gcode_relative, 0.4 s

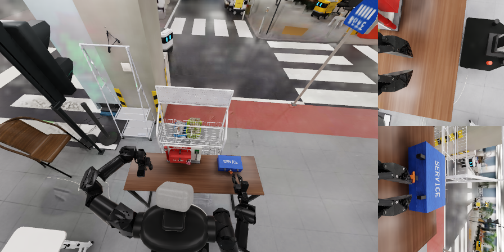R 413 -459 113, 92 -1 -40, -2 -100 0, 25. L 395 287 196, 0 0 -100, -13 99 0, 28. Camera -45 -56 1357, 62 2 -79, 5 -100 1

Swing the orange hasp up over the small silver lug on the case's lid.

T1 G91 G1 X-11.3 Y23.8 Z-2.0 A0.2 B1.8 C0.5 S26.2
T2 G91 G1 X0.0 Y0.0 Z0.0 A0.0 B0.0 C0.0 S27.8
